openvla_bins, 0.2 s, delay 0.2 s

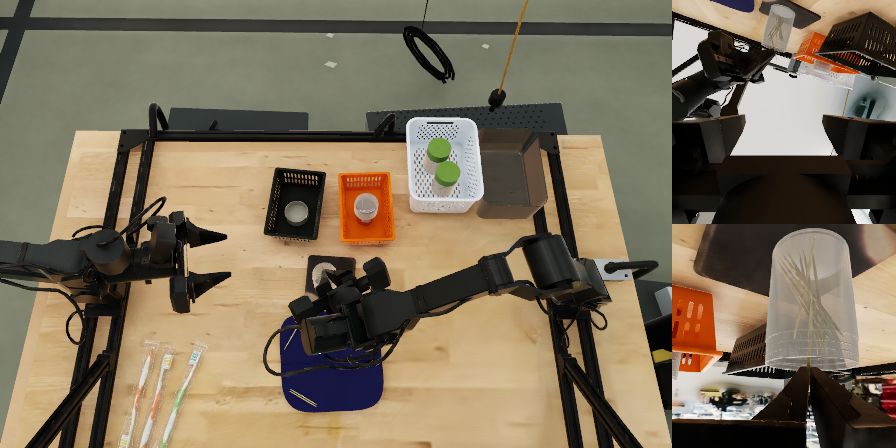R -19 95 980, -38 -42 82, -88 45 -18, 1. L -201 57 915, 97 -9 22, -21 -75 63, 80. Camera 1023, -1 -39 -92

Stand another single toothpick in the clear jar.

128 128 128 128 128 129 36 128 128 128 128 128 128 255
